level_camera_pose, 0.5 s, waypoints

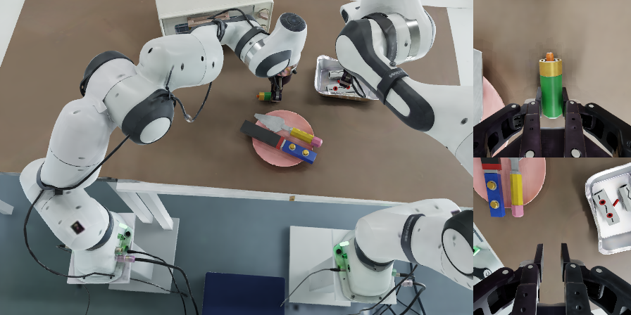R 307 857 582, 0 100 -1, 45 1 89, 21. L 145 1100 679, -4 100 -2, 6 2 100, 26. Camera 1111, 2 92 38, 100 -2 0
R577714396500600499545501589021 L536775420496600498506502600026

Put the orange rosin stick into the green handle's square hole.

R577714395500600500545501589021 L537776423494600502506498600045
